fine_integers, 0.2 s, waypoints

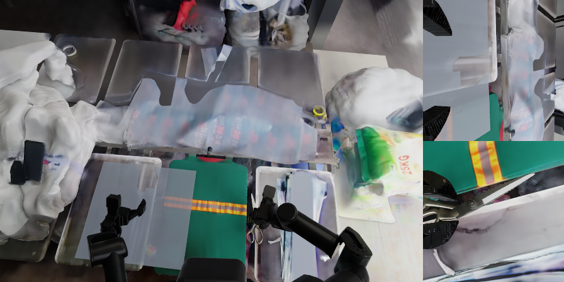R 353 -222 45, 1 1 -100, -37 -93 -1, 32. L 470 342 127, 77 -20 -60, -22 -97 3, 105. Camera 39 8 1425, 48 -2 -88, -3 -100 1
35318,-22174,4538,-30774,5821,-201,3243,46995,34165,12741,26867,-2821,13318,10520

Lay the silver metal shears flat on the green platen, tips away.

34446,-18602,4451,-30846,5487,-210,1419,46995,34165,12741,26867,-2822,13318,10520
